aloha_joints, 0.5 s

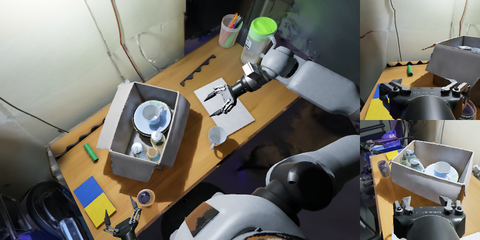R joints -147 14 107 115 48 -21 -63, 342 -297 273, 29 67 -69, 91 -41 -2, 71. L joints 136 -79 -36 -135 -11 -7 3, 294 211 150, 95 -16 -27, -16 -99 2, 102. Camera 147 11 963, 30 -25 -92, -63 -77 0
[2.382, -1.374, -0.636, -2.352, -0.185, -0.121, 0.050, 1.00, -2.560, 0.237, 1.867, 2.012, 0.842, -0.375, -1.097, 0.70]

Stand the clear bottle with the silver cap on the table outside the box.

[2.382, -1.374, -0.636, -2.352, -0.185, -0.121, 0.050, 1.00, -2.548, -0.111, 1.906, 2.026, 0.715, -0.506, -1.139, 0.69]
